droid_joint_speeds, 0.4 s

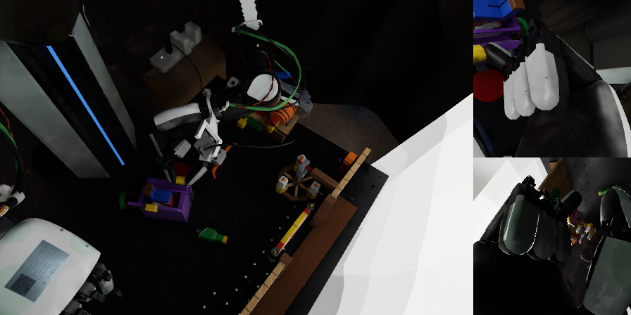R joints 28 -34 48 -29 -53 -50, 429 -281 215, -1 42 -91, -100 -2 0, 24, tips 38 96 70, 40 47 74, 24 75 5, 40 72 -8, 55 71 -20. L joints 24 -87 92 104 -85 62, 378 -63 78, 29 -54 -79, -88 -48 1, 16, tips 18 -93 79, 18 -50 81, 14 -73 18, 31 -74 7, 48 -74 -3. Camera 628 -214 665, -28 38 -88, 80 59 0

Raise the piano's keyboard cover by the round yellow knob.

[0.00, 0.00, 0.00, 0.00, 0.00, 0.00, 0.70, 0.000, 0.000, 0.000, 0.000, 0.000, 0.000, 0.000, 0.000, 0.000, 0.000, 0.000, 0.000, 0.000, 0.000, 0.000, -0.01, -0.02, 0.02, 0.00, -0.01, -0.01, 1.00, 0.000, 0.000, 0.000, 0.000, 0.000, 0.000, 0.000, 0.000, 0.000, 0.000, 0.000, 0.000, 0.000, 0.000, 0.000]
